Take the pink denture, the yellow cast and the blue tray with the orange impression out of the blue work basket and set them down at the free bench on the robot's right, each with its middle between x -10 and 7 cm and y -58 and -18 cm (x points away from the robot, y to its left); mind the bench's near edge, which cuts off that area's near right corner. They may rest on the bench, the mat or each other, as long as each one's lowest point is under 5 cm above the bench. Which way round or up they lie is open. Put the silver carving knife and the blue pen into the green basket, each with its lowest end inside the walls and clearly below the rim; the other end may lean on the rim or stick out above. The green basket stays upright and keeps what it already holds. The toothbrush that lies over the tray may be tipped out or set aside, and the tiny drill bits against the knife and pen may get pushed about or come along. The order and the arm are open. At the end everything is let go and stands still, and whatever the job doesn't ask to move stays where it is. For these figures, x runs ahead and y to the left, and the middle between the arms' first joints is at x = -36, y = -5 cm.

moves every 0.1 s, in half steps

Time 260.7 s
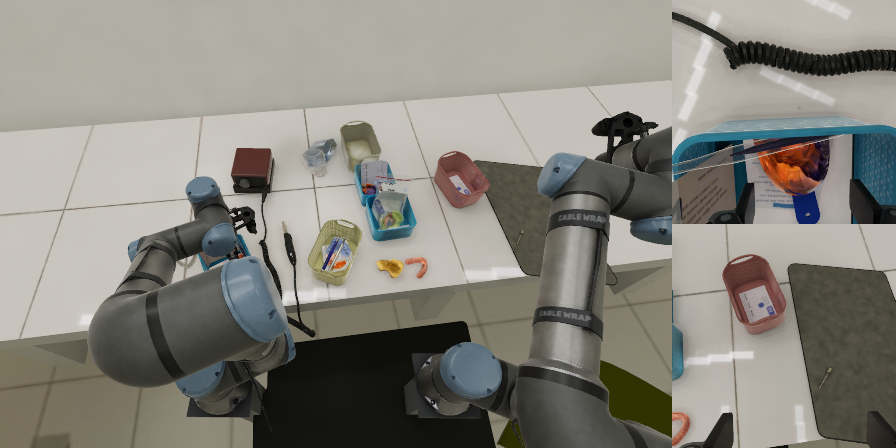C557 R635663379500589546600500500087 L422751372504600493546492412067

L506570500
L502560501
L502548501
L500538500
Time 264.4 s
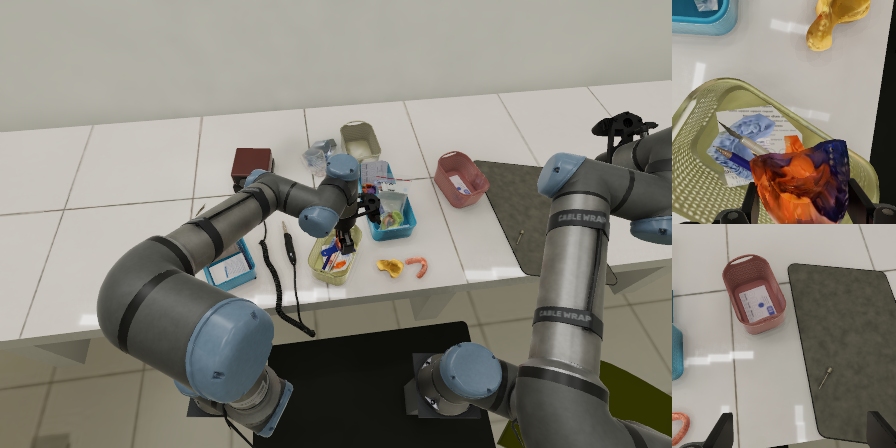C557 R635663379500589546600500500087 L507731375502600493524493403061

L743518508500520500490
L743528508498520499490
L741536507498520499490
L738542508498518499490
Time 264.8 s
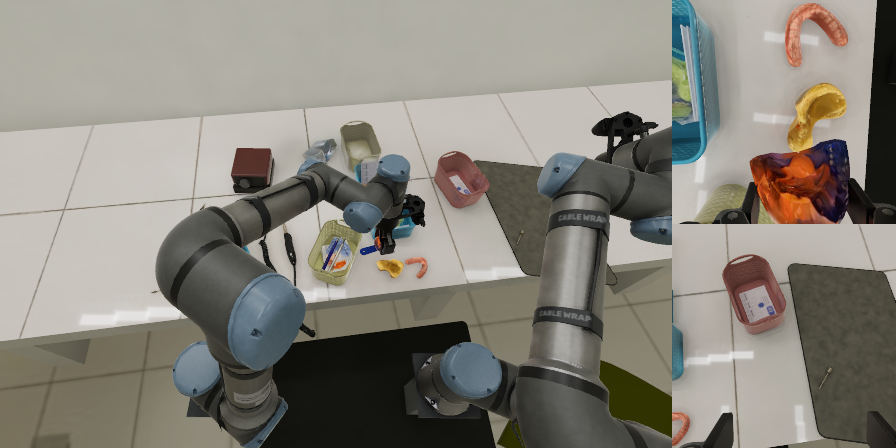C557 R635663379500589546600500500087 L536734376502600493516493402061

L738546508500518500490
L738548508500518500490
L737548506500518500490
L731548506500518500490
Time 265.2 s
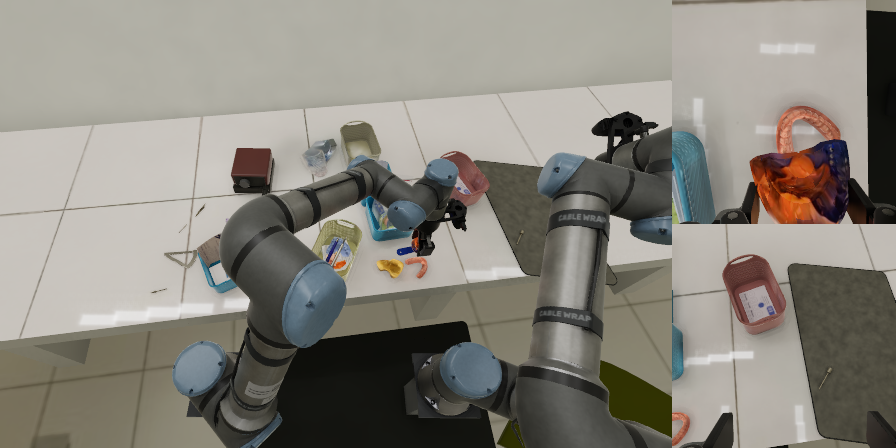C557 R635663379500589546600500500087 L565739378502600493508493401061

L723548505500518500490
L695556504500516500490
L668566503500514500490
L618584501500510500490
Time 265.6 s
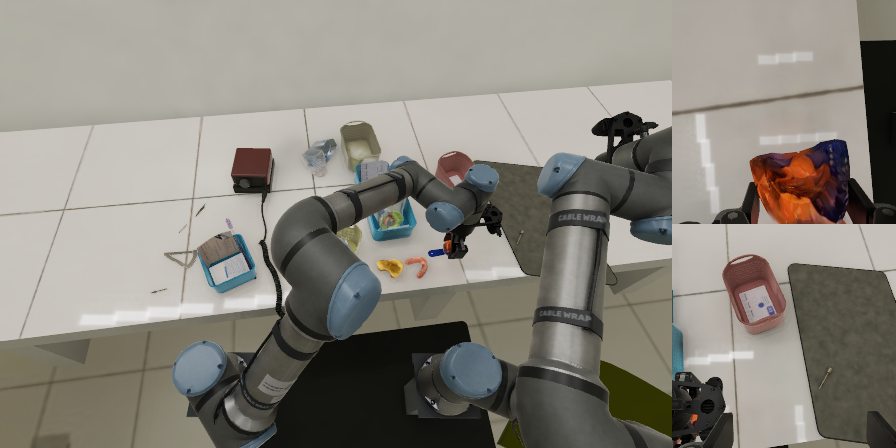C557 R635663379500589546600500500087 L589745379501600493502493400061

L578598500
L545594499
L523584500
L511568499
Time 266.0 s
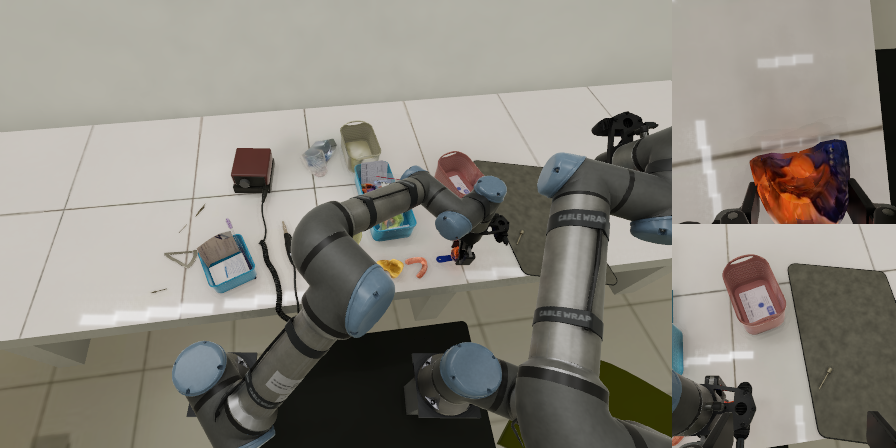C557 R635663379500589546600500500087 L596755379501600493500493400061

L505554498
L501540496
L501528496
L501518498497500501514
